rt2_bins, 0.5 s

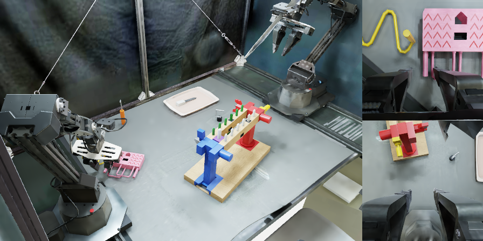R -2 -293 308, -1 46 -89, 100 0 -1, 28. L 146 349 21, 18 -21 -96, -77 -64 -1, 32. Camera -573 586 755, 63 -49 -60, -62 -79 0

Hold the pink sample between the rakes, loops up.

0 128 128 128 127 128 128 143 128 128 128 128 128 128 125
